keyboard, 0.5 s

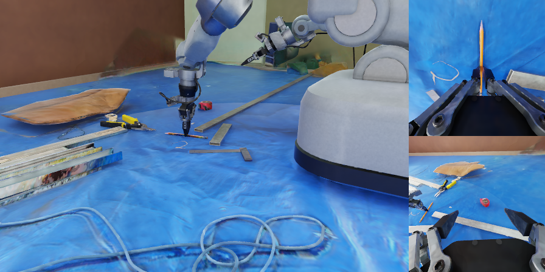R 174 164 1489, -81 55 21, 26 1 97, 101. L -68 385 1157, -6 100 3, 33 -1 94, 7. Camera 397, 0 32 95, 100 0 0

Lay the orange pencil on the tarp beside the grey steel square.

L> r14 s1 x7
